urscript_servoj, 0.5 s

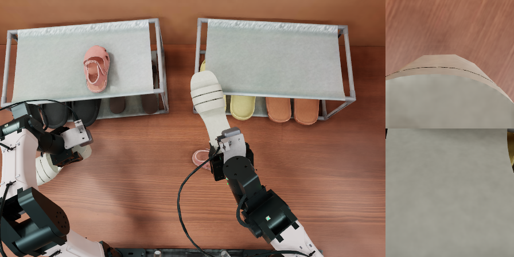R joints 37 68 54 -21 16 11, 321 -71 241, 79 24 -56, 29 -96 0, 57. L joints 26 113 87 -68 13 92, 333 380 86, 4 -23 -97, -90 -44 7, 59. Camera 152 6 969, 28 0 -96, 1 -100 0
servoj([0.6376, 1.1849, 0.9382, -0.3747, 0.2774, 0.1923]) # right
rq_move(99) # right
servoj([0.4617, 1.9766, 1.5237, -1.1912, 0.2193, 1.5972]) # left
rq_move(93) # left

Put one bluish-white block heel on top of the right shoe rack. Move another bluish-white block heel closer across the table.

servoj([0.4429, 1.3707, 1.1706, -0.4885, 0.1484, 0.1495]) # right
rq_move(147) # right
servoj([0.3163, 1.9025, 1.3480, -1.0752, 0.2427, 1.7694]) # left
rq_move(147) # left
